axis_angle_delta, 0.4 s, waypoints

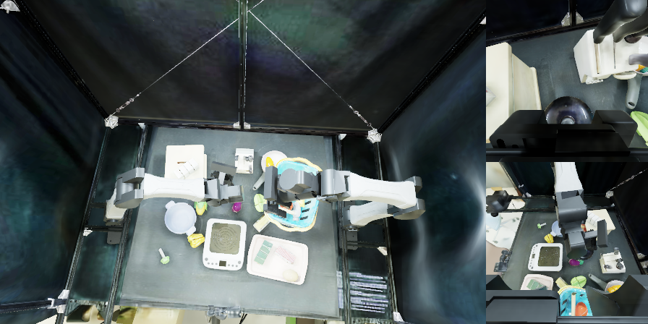R 18 -122 276, 3 73 -69, 100 -6 -2, 74. L 113 53 58, 61 -5 -79, -20 -98 -9, 23. Camera -228 -36 1220, 37 0 -93, 2 -100 1

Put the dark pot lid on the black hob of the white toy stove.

right position: 0.0 0.0 0.0
left position: -1.5 -1.8 3.8; rotation: -0.98 -0.20 -0.02 4.3; gripper: 0.0
